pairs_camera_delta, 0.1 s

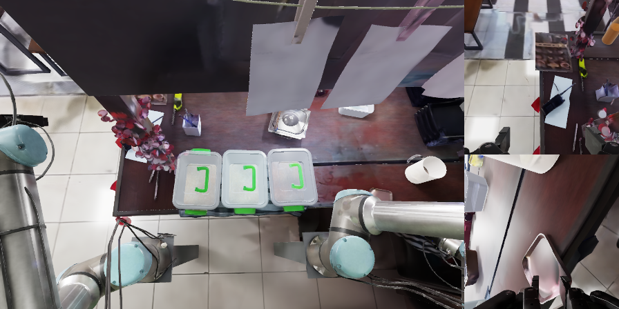R 714 246 1017, -43 -39 81, 36 75 55, 28. L -542 -86 644, 0 -12 99, 100 -3 0, 87. Camera 1094, 0 -35 -94

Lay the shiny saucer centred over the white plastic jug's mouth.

R: position x=+1 y=+4 z=+0 rotation rx=+1.1 ry=-0.8 rz=+0.8 grip=-1 | L: grip=+1
